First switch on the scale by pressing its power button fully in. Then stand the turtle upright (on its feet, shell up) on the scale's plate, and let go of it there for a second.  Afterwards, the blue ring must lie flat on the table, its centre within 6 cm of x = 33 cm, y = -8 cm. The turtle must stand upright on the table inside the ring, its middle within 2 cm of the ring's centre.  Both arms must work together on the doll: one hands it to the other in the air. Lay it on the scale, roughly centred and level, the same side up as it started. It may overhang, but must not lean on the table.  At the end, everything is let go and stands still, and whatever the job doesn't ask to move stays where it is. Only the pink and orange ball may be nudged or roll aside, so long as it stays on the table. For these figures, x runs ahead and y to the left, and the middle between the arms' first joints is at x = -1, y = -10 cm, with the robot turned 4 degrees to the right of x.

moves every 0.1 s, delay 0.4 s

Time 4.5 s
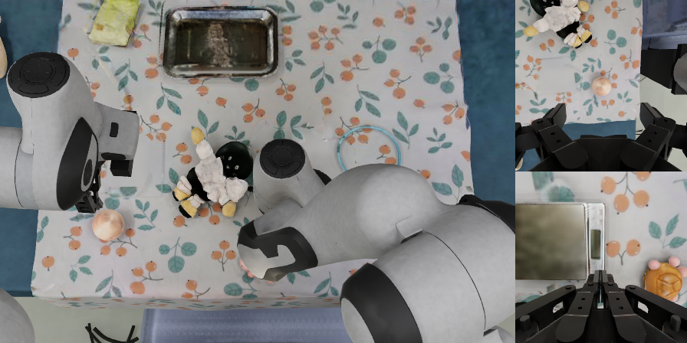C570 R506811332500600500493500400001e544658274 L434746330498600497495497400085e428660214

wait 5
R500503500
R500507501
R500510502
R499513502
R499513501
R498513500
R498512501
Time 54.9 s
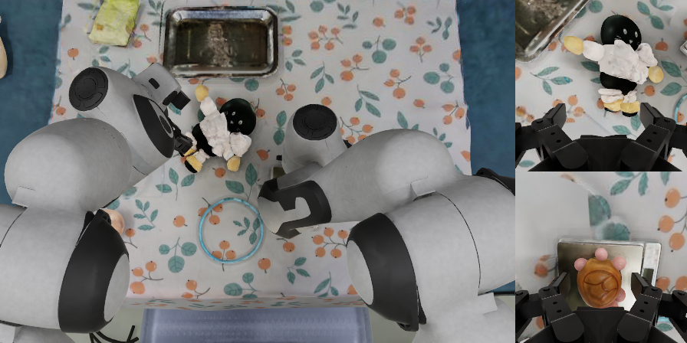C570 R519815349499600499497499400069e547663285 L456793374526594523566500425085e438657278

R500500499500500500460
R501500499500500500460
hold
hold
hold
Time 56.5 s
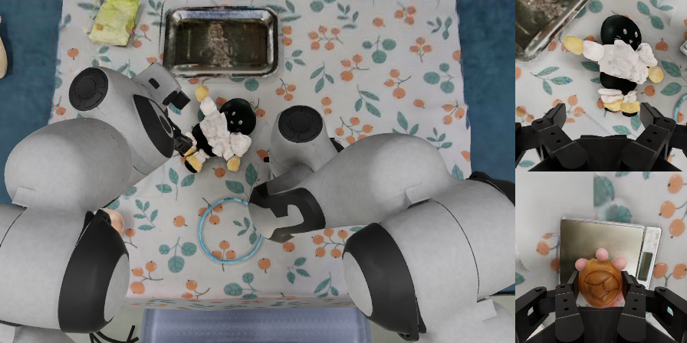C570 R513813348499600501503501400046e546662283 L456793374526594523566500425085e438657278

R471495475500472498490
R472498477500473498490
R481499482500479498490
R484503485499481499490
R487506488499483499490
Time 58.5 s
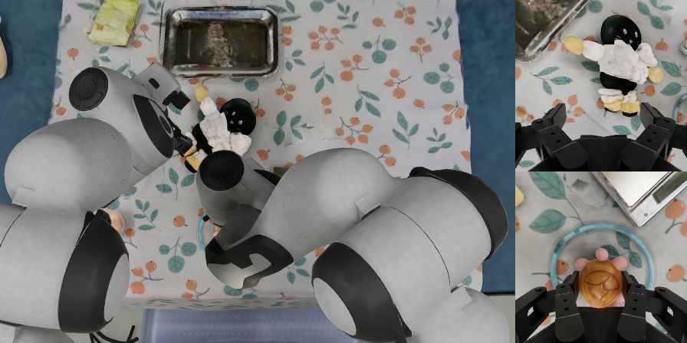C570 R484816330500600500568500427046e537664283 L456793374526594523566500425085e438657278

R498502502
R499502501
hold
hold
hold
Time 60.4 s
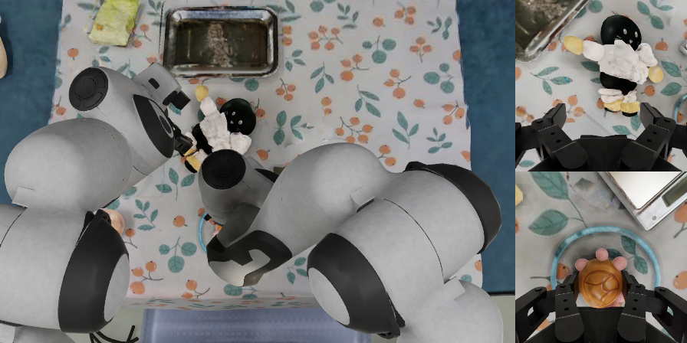C570 R484819331500600500569500428046e536666286 L456793374526594523566500425085e438657278

R502500498
R502500499
hold
hold
hold
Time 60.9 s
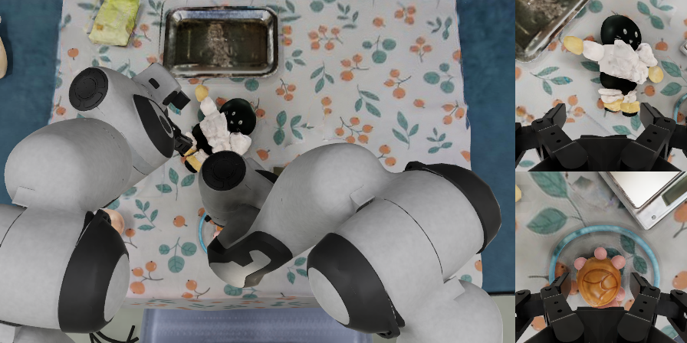C570 R484819330500600500570500428068e536666286 L456793374526594523566500425085e438657278

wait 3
R502487501 L503504497
R504476502 L507508494
R510469505500499500500 L511511491
R517465507499498500500 L514514489
R529466510496493501500 L514516491
R537469513494489502500 L512518494
R531477508495490502500 L508516498
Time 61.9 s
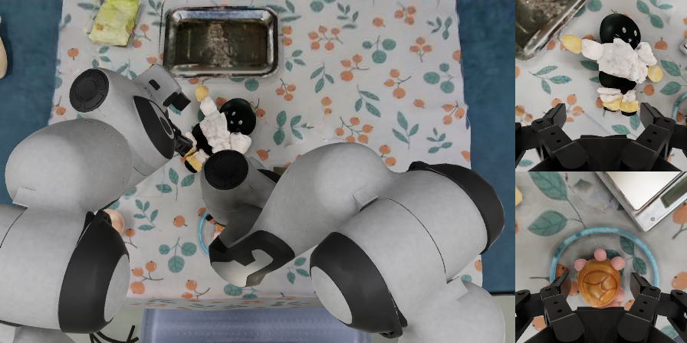C570 R484818331498600500569501428068e537665285 L457793373525594522567500425085e439657278

R533481509494489502484 L506517501
R532484508493488503484 L505517503
R533483509492486504486 L506518503
R535481514491486505500 L506516505
R535479518491485505500 L507515506
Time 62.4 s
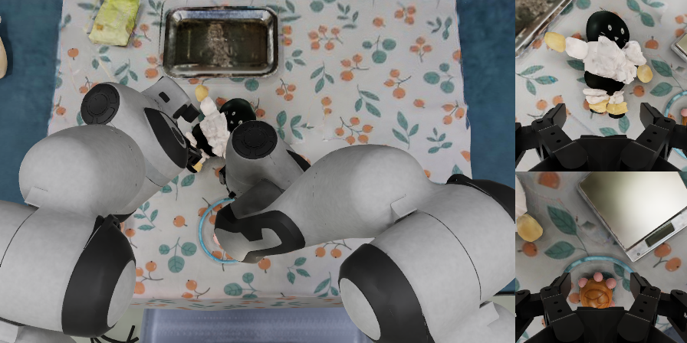C570 R493809338496600498574502433068e544661280 L461796369526594523567500425085e440657278

R533479519491485505500 L506513507
R530478519491485506500 L505511508
R529479519490485506500 L505509509
R527480519490485507500 L504508510
R527481520489485507500 L504507510
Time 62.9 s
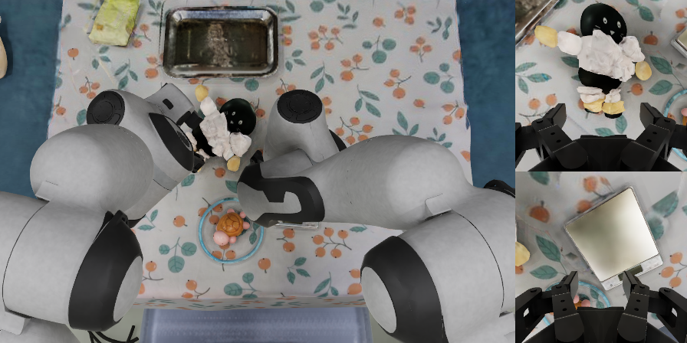C570 R510806345494599489584500446052e550660279 L462800367526594522567500425085e442658280

R526483521489485507500 L504507510
R523486521489486507500 L503508508
R513492517491489507500 L501507506
R510495515491490506500 L500504504
R508497513492490505500 L499501502
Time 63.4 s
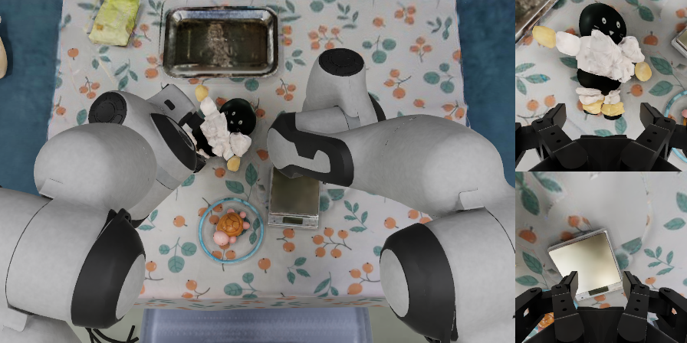C570 R526799353494598479592497461052e556660280 L462800368526594523566500425085e442659281

R508496511492490504500 L498498500
R507496511493491504500 L499496499
R505496510494492504500 L500496498
R503496508494492504500 L501496498
R501496507494493504500 L501496498
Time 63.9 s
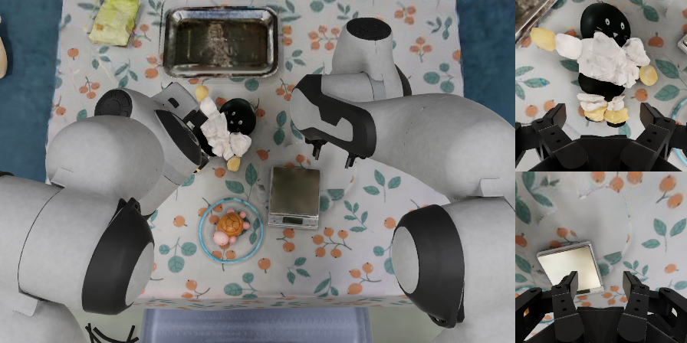C570 R535795359493596471596498471052e559662284 L463803370525594522566500425085e444661284

R500496506495493504500 L501496498
R500496506495493504500 L500496498
R500496506495494504500 L500497498
R498497504495495504500 L500497497
R496498503496495503500 L500499497
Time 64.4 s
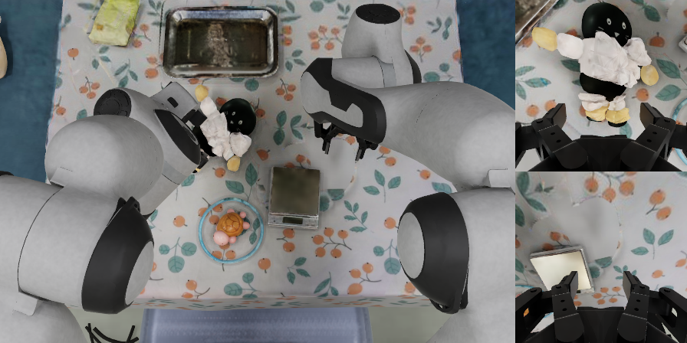C570 R539794361494594467597498476052e561664287 L463803370525594522566500425085e444661284

R494498502496496503500 L499500496
R493498501497496503500 L499501496
R492498500497496503500 L500501496
R492498500497496503500 L500500498
R492498501497497503500
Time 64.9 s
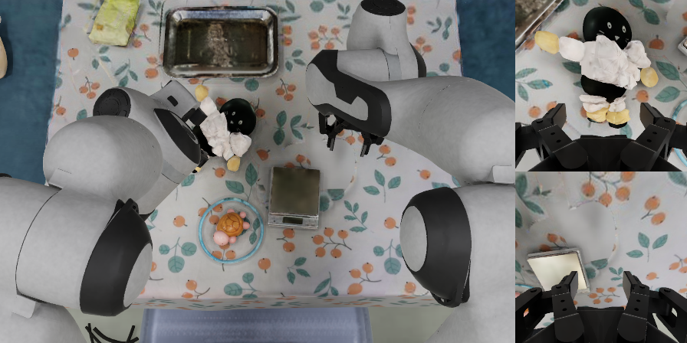C570 R541794363494594466598498479052e562665288 L463802370526594523566500425085e443660284

R492499501498498503500
R493500501
R495500500
R496499499
R497499499
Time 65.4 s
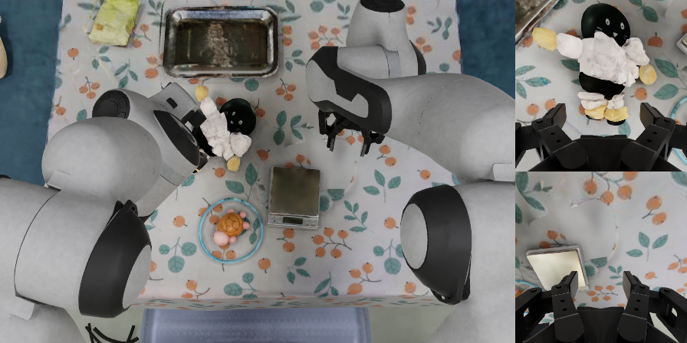C570 R541793363494593464598499481052e562666289 L463802369525594523566500425085e443660283

R498498499
R499498499
R500498499
hold
R501498499
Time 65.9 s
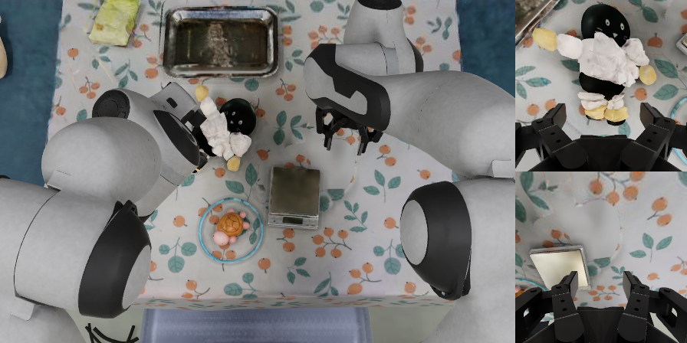C570 R540794363494593463598500483052e563666290 L463802369526594523566500425085e443660283

R501499499
R502499499
R502499499
R502499499
R502499499 L503512503
R502499499 L506523506
R501499499 L509534509
R501499499 L510544513
L506543516
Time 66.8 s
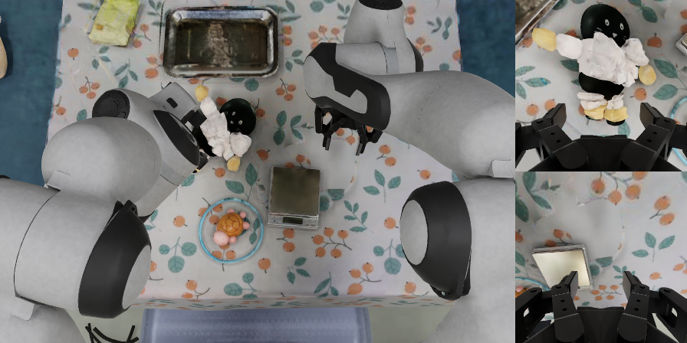C570 R539794363493592463598501482052e563666290 L463802369526594523566500425085e443660284

L503538516500499503500
L500528515500498503500
L499518513
L498511511
L498507509
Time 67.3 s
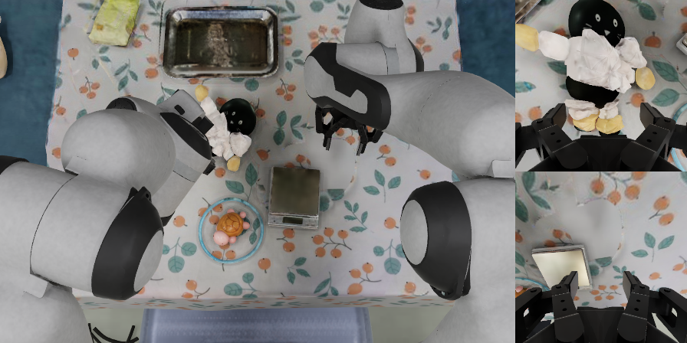C570 R539794363493592463598501482052e563666290 L467810369528594522566498425085e446664289

L498507508
L497507507
L498507506501499501460
L498507504501500501460
L499505503501501501460
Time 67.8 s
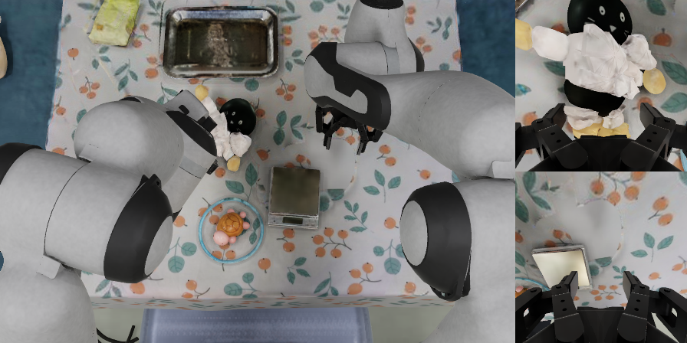C570 R539793363493593463598501482052e562666290 L467814371526594521566498425085e448667294

L499503502500501500460
L501502500500500500460
L500501499500500500460
L500501499500500500460
hold
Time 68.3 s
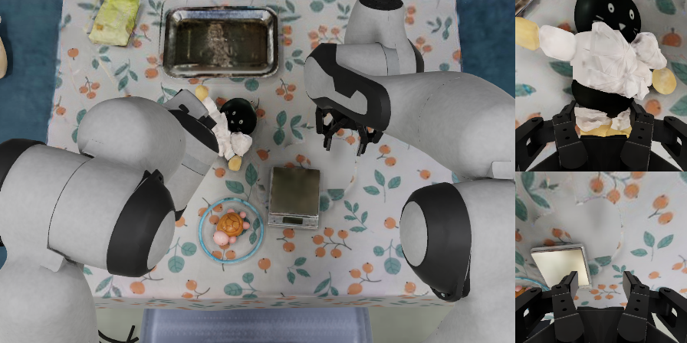C570 R539793363493593463598500482052e562666290 L466815373525594523567500426055e448668296

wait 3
R486494502 L501490498
R473487503 L502479496
R466484504 L502473494
R458481506 L504468488499504500490
R455480507 L506466481499508500490
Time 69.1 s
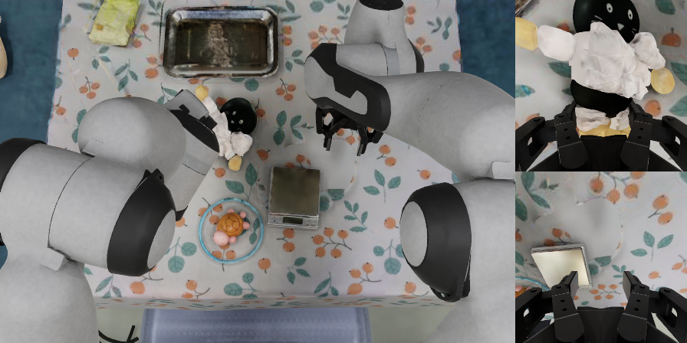C570 R539793363493593463598501482052e562666289 L467815373525594523567500426053e448668296

R459482506 L506468476499509499490
R458484507498502498500 L509470470499511498490
R457486507498502498500 L510473465498513498490
R460488507498502498500 L509476465499514499490
R456491508498502499500 L511478461499518499490
